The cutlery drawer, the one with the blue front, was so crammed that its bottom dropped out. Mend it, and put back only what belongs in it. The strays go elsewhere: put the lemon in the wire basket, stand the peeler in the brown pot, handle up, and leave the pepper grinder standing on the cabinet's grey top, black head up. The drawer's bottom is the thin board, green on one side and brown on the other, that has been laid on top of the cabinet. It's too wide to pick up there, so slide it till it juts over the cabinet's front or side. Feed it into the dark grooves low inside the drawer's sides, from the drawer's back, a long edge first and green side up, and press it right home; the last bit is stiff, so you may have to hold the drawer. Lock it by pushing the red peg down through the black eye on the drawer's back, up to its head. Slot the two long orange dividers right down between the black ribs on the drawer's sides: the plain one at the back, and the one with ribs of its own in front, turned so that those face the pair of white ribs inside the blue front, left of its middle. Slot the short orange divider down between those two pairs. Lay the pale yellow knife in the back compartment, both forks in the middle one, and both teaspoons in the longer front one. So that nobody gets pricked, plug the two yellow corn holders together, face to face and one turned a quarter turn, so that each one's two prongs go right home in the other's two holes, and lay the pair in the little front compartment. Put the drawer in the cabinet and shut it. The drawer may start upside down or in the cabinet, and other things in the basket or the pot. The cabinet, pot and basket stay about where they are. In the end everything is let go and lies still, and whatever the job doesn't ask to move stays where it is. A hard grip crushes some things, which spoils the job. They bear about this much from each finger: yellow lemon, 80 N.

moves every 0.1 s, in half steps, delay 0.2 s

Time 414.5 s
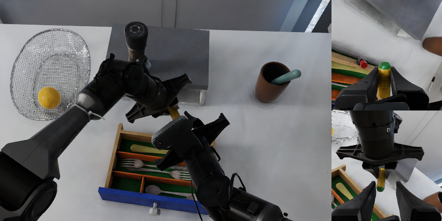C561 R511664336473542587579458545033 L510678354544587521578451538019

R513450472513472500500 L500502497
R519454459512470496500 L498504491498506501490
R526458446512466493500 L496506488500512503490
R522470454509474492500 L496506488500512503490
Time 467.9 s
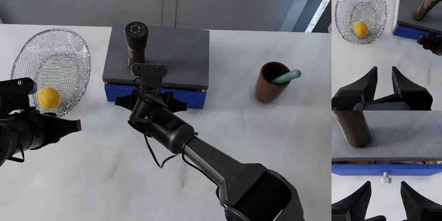C561 R495688363505577564600501491049 L449654328513583554598481506025

R503524507
R505522509
R506522508
R508524509500500500500
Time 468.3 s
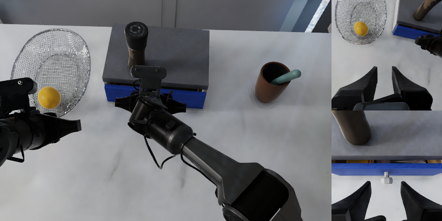C561 R495690363505577564600501491049 L449654328513583554598481506025

R508522509
R508522509
R508524509
R508522509
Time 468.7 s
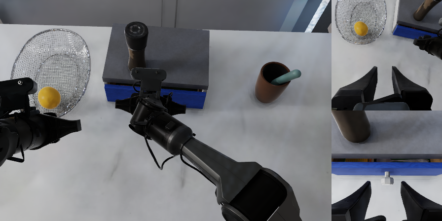C561 R495693364504577564600502492049 L449654328513583554598481506025

R508522509
R508524509
R508522509
R507522512
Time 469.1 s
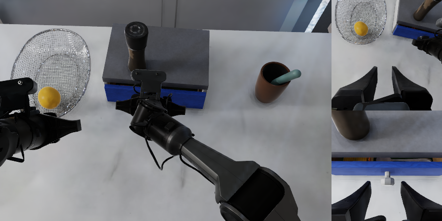C561 R495695364504577564600502492049 L449654328513583554598481506025

R508522514
R508518514
R507514518
R506512521
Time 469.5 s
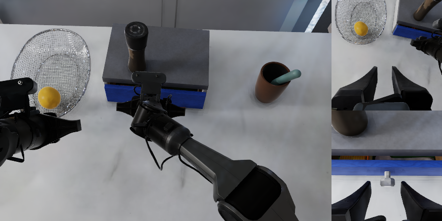C561 R495698365504577563600501492049 L449654328513583554598481506025

R503508520
R505506522
R503504523
R503500523
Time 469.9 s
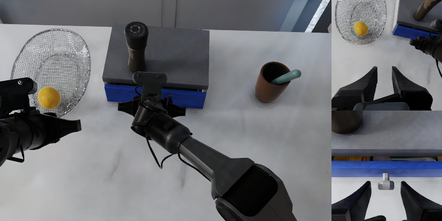C561 R496701367505578563600501491049 L449654328513583554598481506025

R503500523
R503498523
R505500522
R506500521
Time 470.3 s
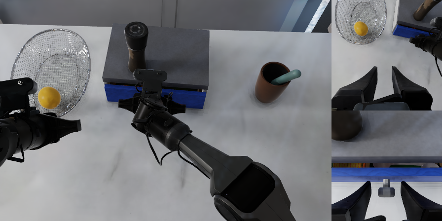C561 R495701369505577564600501491049 L449654328513583554598481506025

R507500525
R510500528
R511500530
R513500528
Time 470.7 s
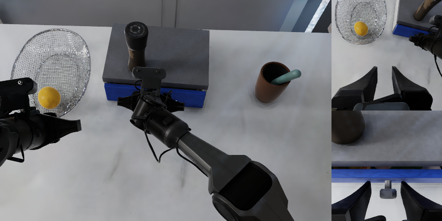C561 R495701371504577563600501491049 L449654328513583554598481506025

R514498530
R513498533
R500500500500500500500
hold
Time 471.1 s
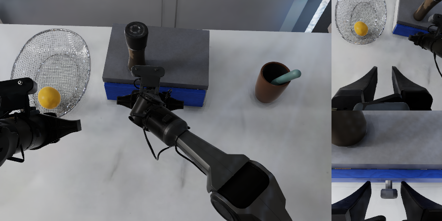C561 R494701371505578562600500492049 L449654328513583554598481506025

hold
R503498503
R503496503
R503496503
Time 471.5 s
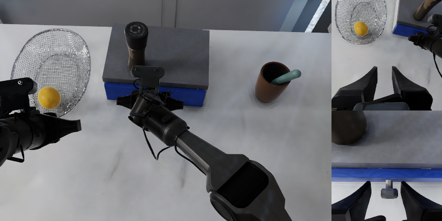C561 R494702371505578562600500492049 L449654328513583554598481506025

R503496503
R503496503
R500490497
R501484492
R501466482
R497452471
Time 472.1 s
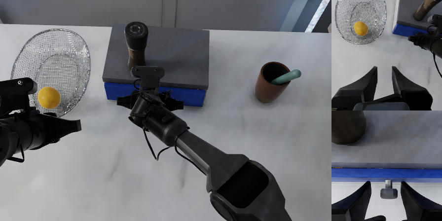C561 R495702371505578562600500492049 L449654328513583554598481506025

R496434463
R496426457
R498424456
R498426456
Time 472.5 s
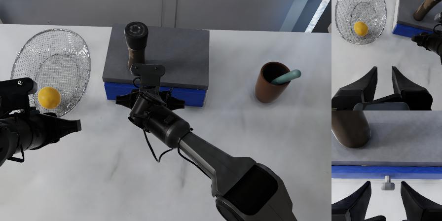C561 R494694367504577563600501492049 L449654328513583554598481506025

R501446463493500498500
R500462472493500498500
R498478481
R497486487
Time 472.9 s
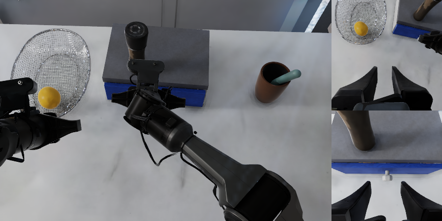C561 R494683362505577563600500492049 L449654328513583554598481506025

R495490491
R495490494
R495492494
R495492494
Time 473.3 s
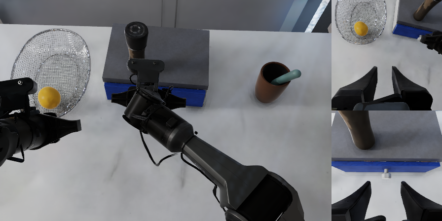C561 R494681361506578562600499492049 L449654328513583554598481506025

R495492494
R495492494
R495492494
R496494495
R497496497
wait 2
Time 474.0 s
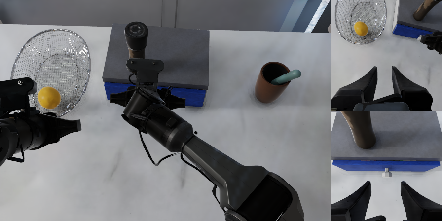C561 R494681360505579562600499492049 L449654328513583554598481506025

hold
hold
hold
hold
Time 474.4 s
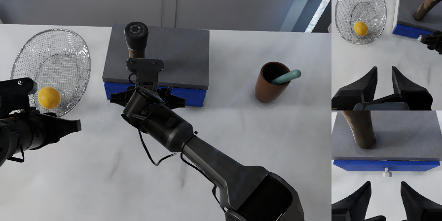C561 R494680360505579562600500492049 L449654328513583554598481506025

hold
hold
hold
hold
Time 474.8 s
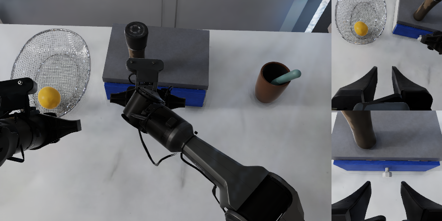C561 R494680360505579562600500492049 L449654328513583554598481506025

hold
hold
hold
hold
